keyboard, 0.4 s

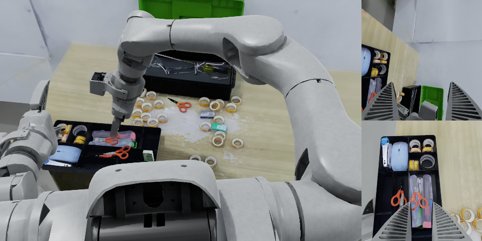R -202 819 674, -28 96 5, 14 -1 99, 44. L -326 626 586, -10 36 93, -5 -93 35, 119. Camera 903, 0 76 65, 100 0 0

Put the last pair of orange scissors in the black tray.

R> d74 r3 w52 i2 e9 j2 z13
